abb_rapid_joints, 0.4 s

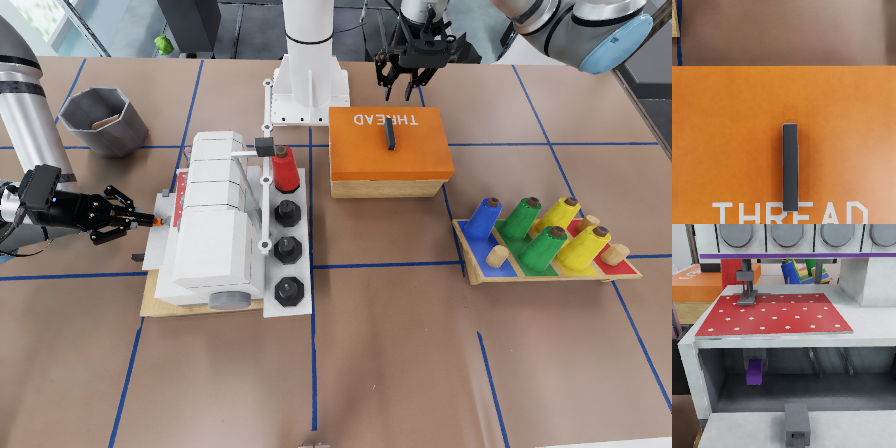R joints 57 -60 41 50 143 24, 512 -369 128, -1 89 -45, 100 2 1, 13. L joints -24 -114 -138 -62 -107 -73, 263 204 246, 0 0 -100, -1 -100 0, 45. Camera 801 6 705, -41 7 -91, 6 100 5
T_ROB_R: MoveAbsJ [57.2,-60.4,41.2,50.0,142.7,23.8], vmax, fine, tool0;
T_ROB_R: g_MoveTo 13.1;
T_ROB_L: MoveAbsJ [-23.9,-113.9,-138.1,-61.7,-106.6,-73.1], vmax, fine, tool0;
T_ROB_L: g_MoveTo 44.9;

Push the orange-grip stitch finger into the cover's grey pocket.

T_ROB_R: MoveAbsJ [56.4,-60.7,42.8,48.1,142.0,23.0], vmax, fine, tool0;
T_ROB_R: g_MoveTo 0.2;
T_ROB_L: g_MoveTo 45.2;
